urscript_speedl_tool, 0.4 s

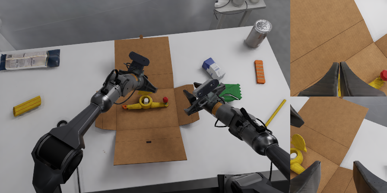R 146 696 359, -47 47 74, 81 -8 57, 41. L -24 746 431, 33 78 53, 85 -1 -52, 0. Camera 875, -3 90 43, 100 3 0

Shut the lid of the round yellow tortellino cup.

speedl(in_tool([-0.077, -0.055, 0.099, 0.30, -0.30, -0.03]), a=5) # right
rq_move(157) # right
speedl(in_tool([-0.006, -0.014, 0.034, -0.13, 0.09, 0.18]), a=5) # left
rq_move(255) # left
